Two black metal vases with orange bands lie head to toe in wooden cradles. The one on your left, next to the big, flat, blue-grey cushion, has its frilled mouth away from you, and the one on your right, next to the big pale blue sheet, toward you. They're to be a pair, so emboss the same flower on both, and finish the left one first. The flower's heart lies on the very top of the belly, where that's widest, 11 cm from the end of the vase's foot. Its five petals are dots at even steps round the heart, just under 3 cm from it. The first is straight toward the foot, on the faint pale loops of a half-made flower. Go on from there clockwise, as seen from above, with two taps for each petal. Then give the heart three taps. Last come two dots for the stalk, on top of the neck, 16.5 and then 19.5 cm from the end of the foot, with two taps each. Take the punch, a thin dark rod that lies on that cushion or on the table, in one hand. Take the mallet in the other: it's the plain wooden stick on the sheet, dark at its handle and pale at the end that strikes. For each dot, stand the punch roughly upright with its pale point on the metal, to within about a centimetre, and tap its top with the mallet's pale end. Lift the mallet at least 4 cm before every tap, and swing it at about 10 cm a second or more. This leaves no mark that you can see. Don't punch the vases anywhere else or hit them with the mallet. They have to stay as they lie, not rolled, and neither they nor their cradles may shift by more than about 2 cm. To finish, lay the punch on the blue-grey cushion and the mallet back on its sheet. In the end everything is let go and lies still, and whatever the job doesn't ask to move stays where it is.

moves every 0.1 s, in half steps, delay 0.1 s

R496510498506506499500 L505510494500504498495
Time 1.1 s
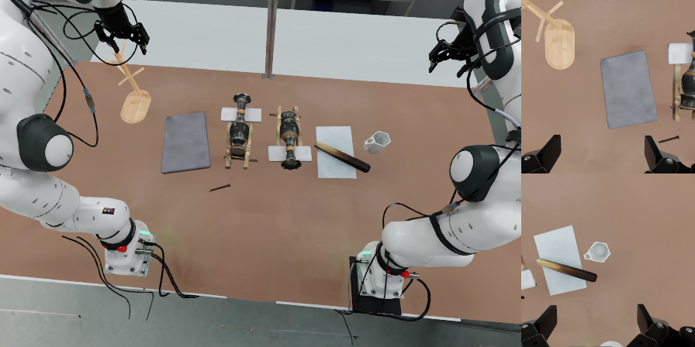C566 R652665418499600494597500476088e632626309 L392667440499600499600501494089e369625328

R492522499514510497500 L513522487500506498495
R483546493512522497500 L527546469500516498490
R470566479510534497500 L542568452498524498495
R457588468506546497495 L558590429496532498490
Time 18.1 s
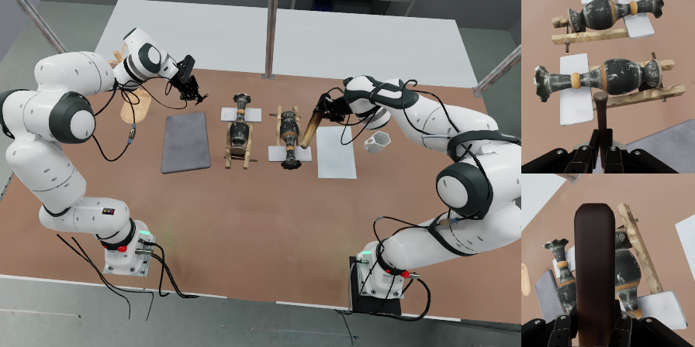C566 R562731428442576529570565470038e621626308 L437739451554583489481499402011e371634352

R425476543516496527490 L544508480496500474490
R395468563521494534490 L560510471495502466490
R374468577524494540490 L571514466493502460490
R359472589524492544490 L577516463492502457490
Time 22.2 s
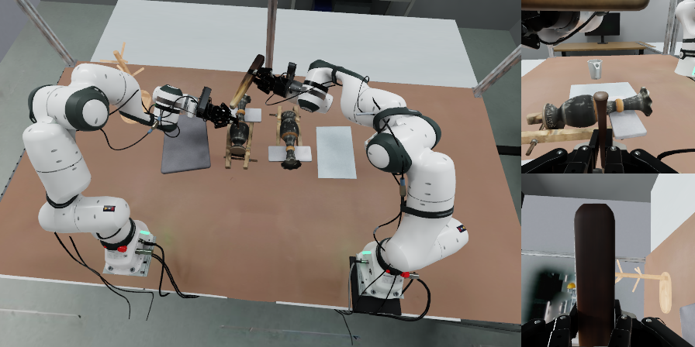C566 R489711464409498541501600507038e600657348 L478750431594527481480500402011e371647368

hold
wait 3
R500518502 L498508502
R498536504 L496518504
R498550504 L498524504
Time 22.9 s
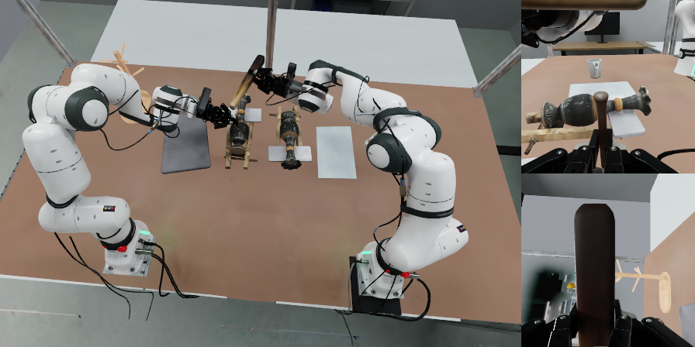C566 R490712464409498541501600507038e600657348 L477750430594528481480499402011e371647368

R497556506 L498528504
R495552508 L502528504
R493544509 L505528506
R491528509506498503490 L506526505
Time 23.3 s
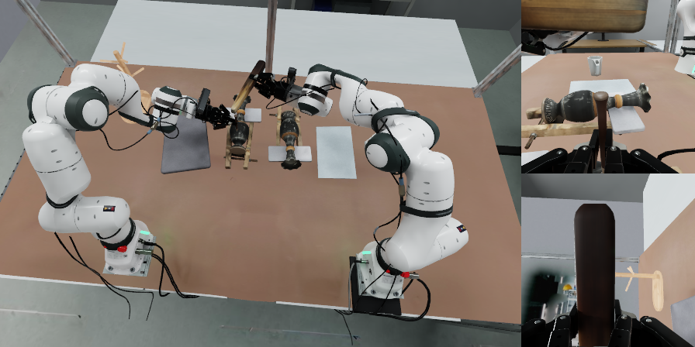C566 R490719464409500542502600504038e599658348 L476752430594529481481498402011e371647368

R491514509506498503490 L508522505
R491506511508498503490 L508520505
R491502511508498503490 L509518507
R491502511508498503490 L509518507
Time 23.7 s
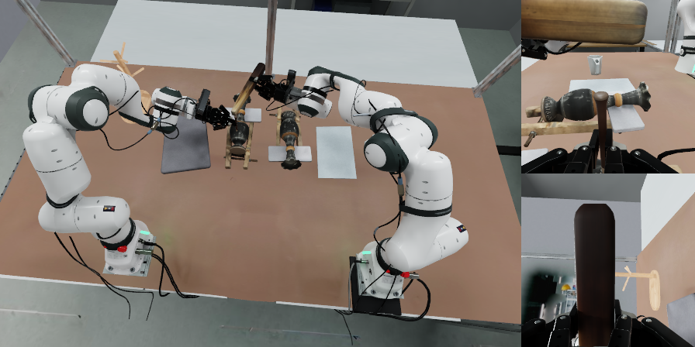C566 R490721463409501542503600504038e599660349 L476753430594529481481498402011e371648369

R491502511506498505490 L509516507
R491504511506498503490 L509510509
R493506511 L509504511
R497504508 L507498507
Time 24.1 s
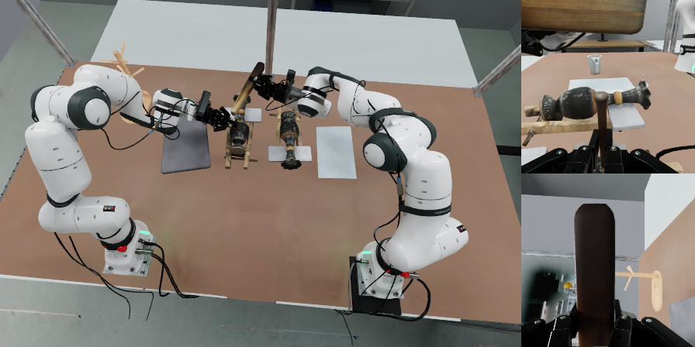C566 R490721464409499541502600506038e599660350 L476755430594528481481499402011e371649370

R498502504 L506496503
L504496498
R502496498 L502496496
R502496498 L497498494
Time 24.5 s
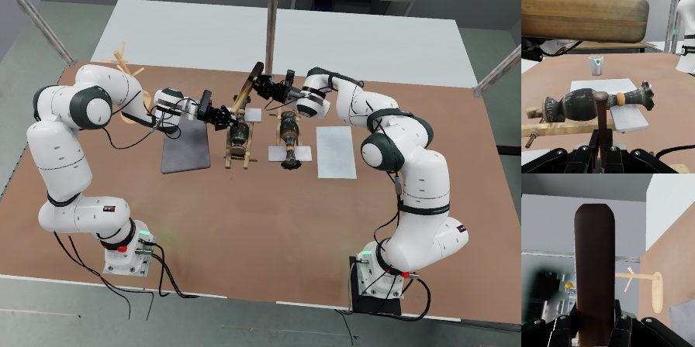C566 R489722465409498541501600507038e598663351 L477755432594527481481500402011e371650371

R502498496 L496498496
R502498496 L496498496
R502498496 L496498496
R502498496 L496498496
R502498496 L496498496
R502498496 L496498496
R502498496 L496498496
R502498496 L496498496
R502498496 L496498496
R502498496 L496498496
R502498496 L496498496
R502500496 L498498496
R502500496 L498498496
R504502498 L498498496
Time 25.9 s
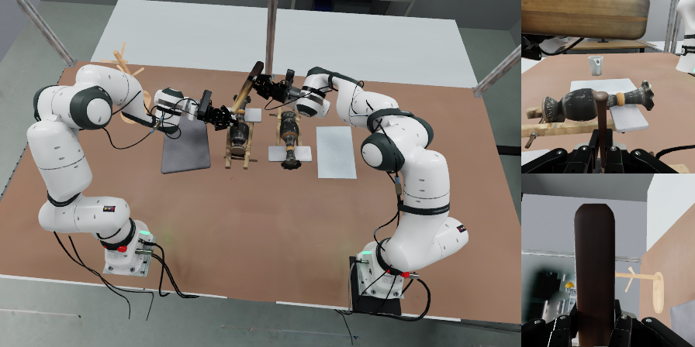C566 R489721465409497541501600508038e598662351 L477755431594527481481500402011e371650371

R504502498 L498498496
L498498496
L498500496
hold
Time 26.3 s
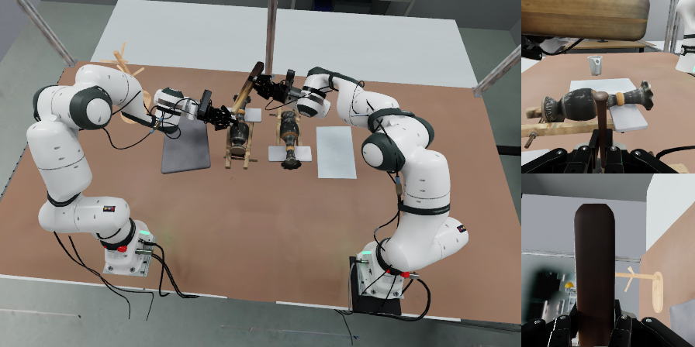C566 R489721465409498541501600507038e599662351 L477755431594528481480499402011e371650371

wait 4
L500502500502498502490
L500506500
L500510500
L500514502
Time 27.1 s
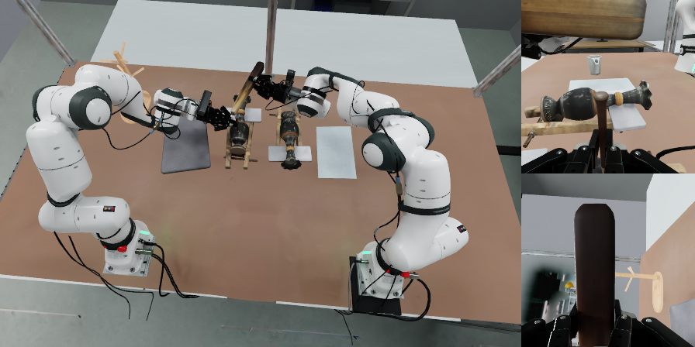C566 R489721465409498541501600507038e599662351 L477755431594528481480499402011e371650371

L502518504
L503520506
L503522506
L505524508
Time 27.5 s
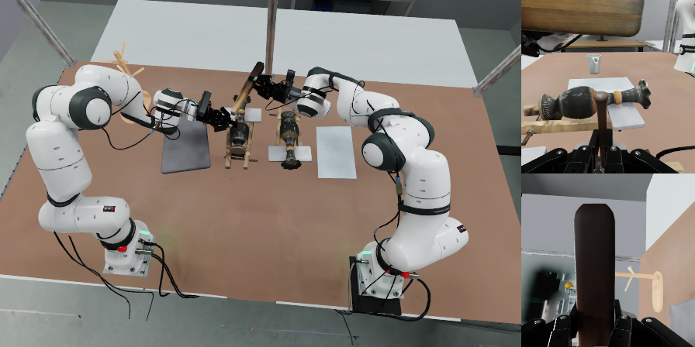C566 R489721465409498541501600507038e599662351 L476756430594528481480498402011e371650371

L505528508
L507530509
L507532509
L509536509
L509540509
L509544509
L500500500500500500490
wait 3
L500484500502500500490
L500468500504500498490
L500452500
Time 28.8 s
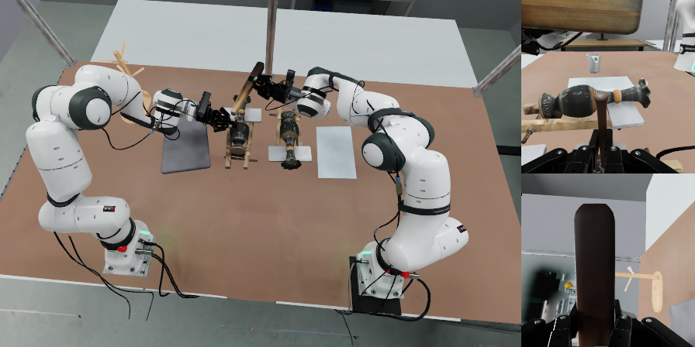C566 R489721465409498541501600507038e599662351 L476756430594528481480498402011e371650371

L502444500
L506460503
L513480507
L515512507
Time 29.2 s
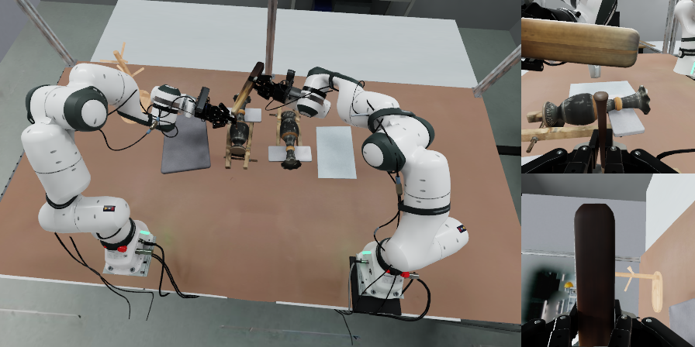C566 R489721465409498541501600507038e599662351 L476749431594528481480500402011e371646367

L515538509
L515546509
L515550511
L515542513
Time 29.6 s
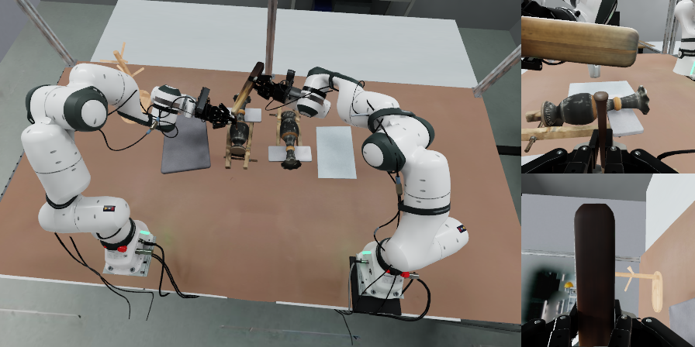C566 R489721465409498541501600507038e599662351 L476750430594528481480498402011e371646368

L516532517
L516524519
L516520521506500499490
L516520521506500499490
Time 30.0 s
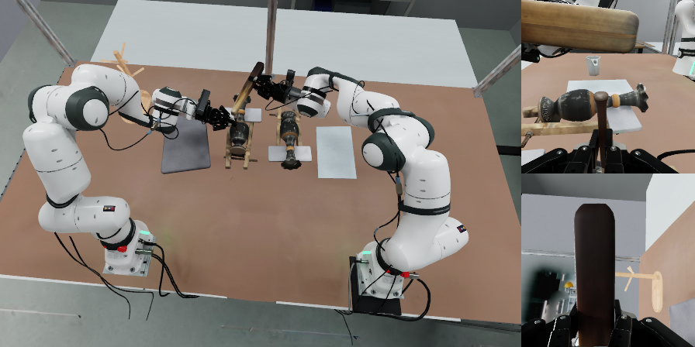C566 R489721465409498541501600507038e599662351 L476753429594528480480497402011e371648369

L516520521506500499490
L516518519506500497490
L513514513
L509510507
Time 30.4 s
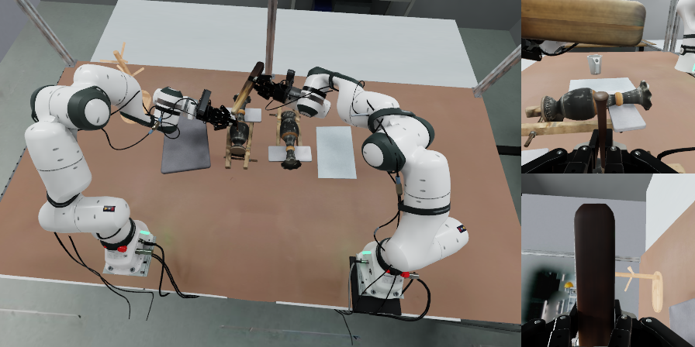C566 R489721465409498541501600507038e599662351 L477754431594528481480499402011e371649370

L504504504
hold
L498496500
L498496500
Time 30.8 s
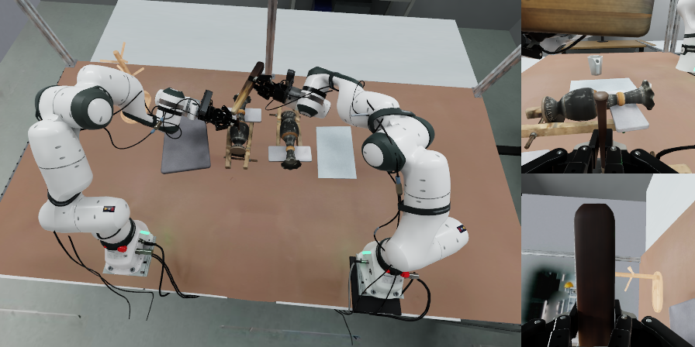C566 R489721465409498541501600507038e599662351 L478755432594528481480500402011e372651372

L498496498
L498496498
L498496498
L498496498
L498496498
L498496498
L498496498
L498496498
L498496498
L498496498
L498498496
L498498496
L497502494
L497506494
L497510494
L498514496
L498518496
L498520496
L498524496
L498528496
L498532496
L500500500
hold
hold
hold
L500504500
L500508500
L500512500
L500516500
L500520500
L500524500
L500528500
L500532500
L500536500
L500540500
L500544500
L500500500
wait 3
R502538504
R505576506
R505608506
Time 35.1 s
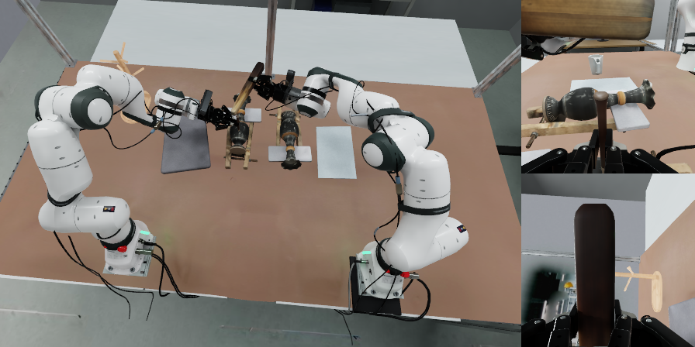C566 R489723465409499541501600506038e599663351 L478755432594528481480500402011e372651372

R505626508
R503540508504500504490
R503450510506500505490
R507382507506502501490
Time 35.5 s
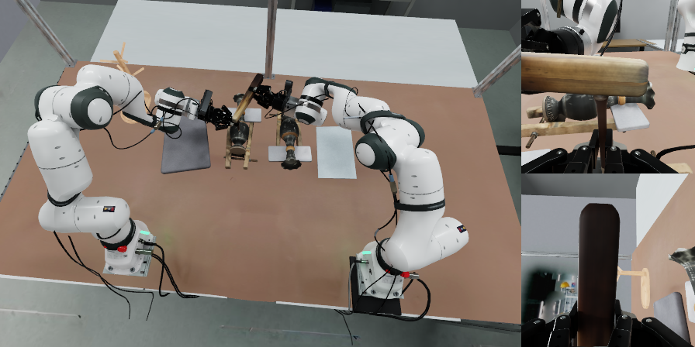C566 R489737465408499540501600504039e598669354 L478755432594528481480500402011e372651372

R508342503506502499490
R510424495
R511520487
R511616483
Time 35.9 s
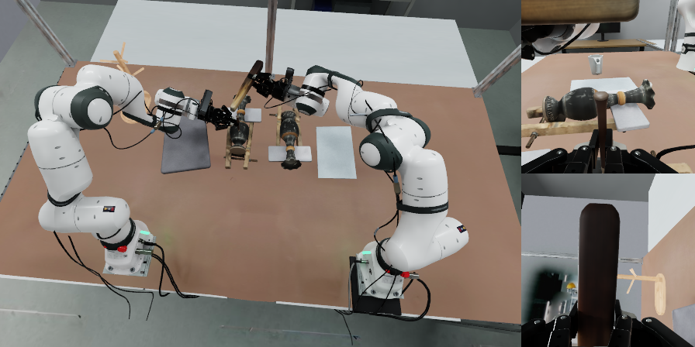C566 R488721468409496541499600507039e598665352 L478755432594528481480500402011e372651372

R511674483
R509584489
R510472499504502504490
R508378505508502501490 L500484502
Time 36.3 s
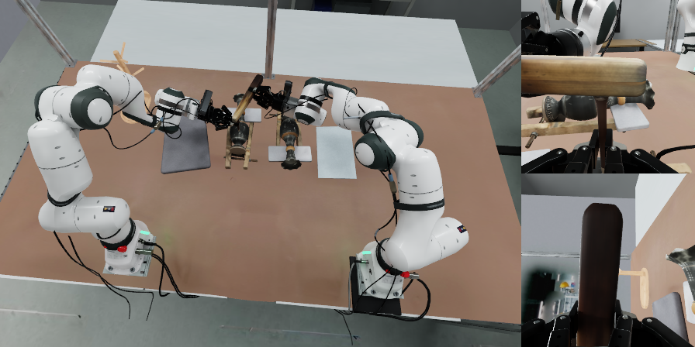C566 R489738465408499540500600504039e598670355 L478756432594528481480500402011e372651371

R508330501506504497490 L500468502
R505362494 L498450502
R505416490 L496436502
R493472491 L479450510
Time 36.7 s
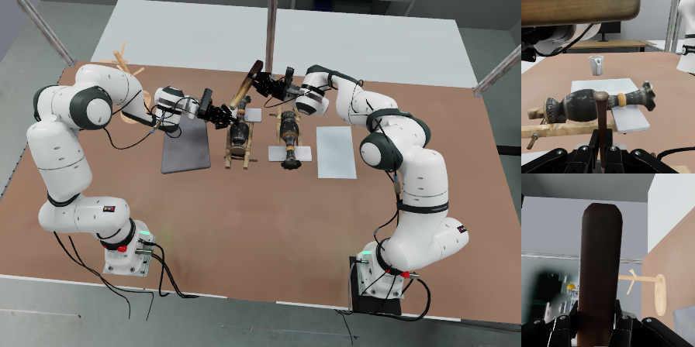C566 R488718468409497541500600507039e598665352 L478753433594528481481500402011e372650371

R482508498 L461470517
R474526504 L455510516
R469528513 L457544512
R475526516 L472550502
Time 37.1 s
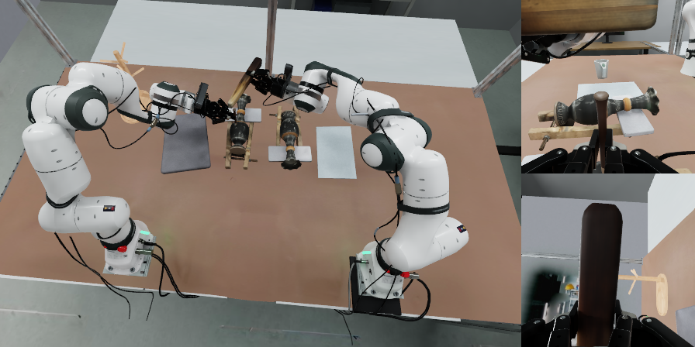C566 R486717468409498541501600506039e598664351 L474749436595528484483500401011e370648369

R483522516 L488548497500508498490
R491514513 L500534496502508498490
R497506508 L504522498504508498490
R499500506 L502512502506508497490
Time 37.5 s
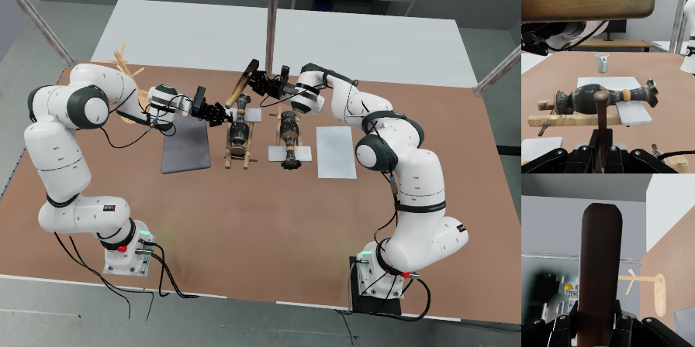C566 R484720469409498541501600506039e596668353 L471754436595528484484497401011e369649371

L502508504508508497490
L502506504508508497490
L502506504506508497490
L504506504504506498490
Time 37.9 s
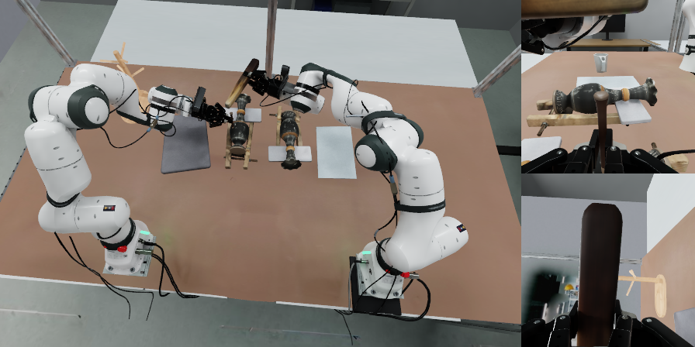C566 R484720470409498541501600506039e596668353 L471755436594529483483498402011e369650371

L503506506
L502506504
hold
hold
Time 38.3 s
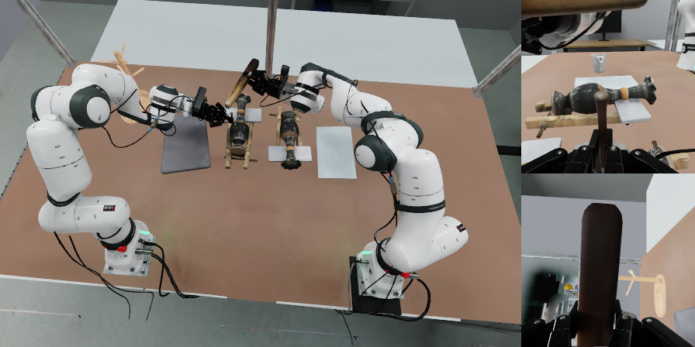C566 R483720470409498541501600506039e595668353 L471756436594528481481500402011e369651372

hold
L500496498
L500496498
L500496498
L500496498
L500496498
L500496498
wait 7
L500502498
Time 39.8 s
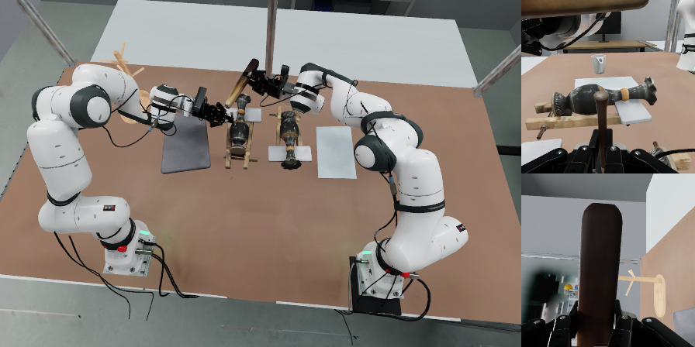C566 R483720470409498541501600506039e595668353 L471756437594527481480500402011e369652373

L500508498
L502512498
L504516498
L504520498
L506524497
L508528497
L508532497
L510534497
L512536499
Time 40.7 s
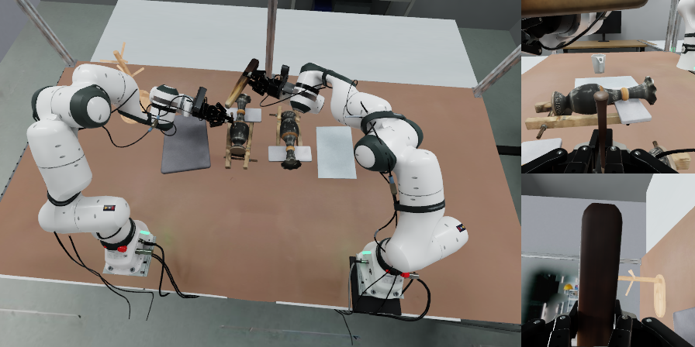C566 R483720470409498541501600506039e595668353 L471756436594528481481500402011e369652373

L512536499
L500500500
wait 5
R498546500
R496592500502498502490
R496632500
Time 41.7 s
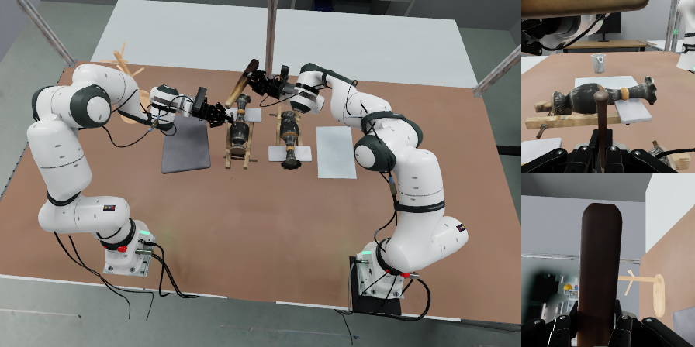C566 R483722470409499541501600506039e595670354 L471756436594528481481500402011e369652373

R496654504
R499564508506502503490
R499462512506502503490
R503388512508504497490
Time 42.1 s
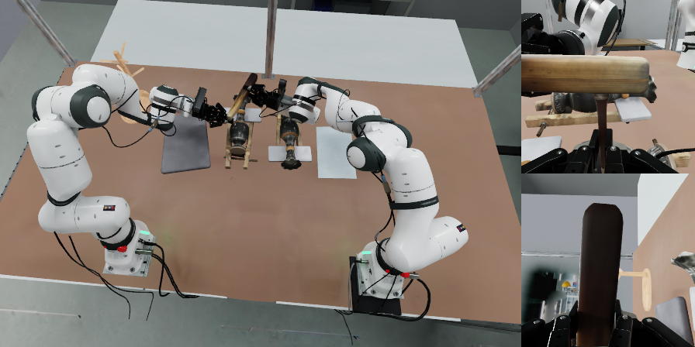C566 R483739469408497539499600504039e594678357 L471757436594528481481500402011e369652373

R505346506506504495490 L504498498
R504422496502502496490
R505518488
R506614481
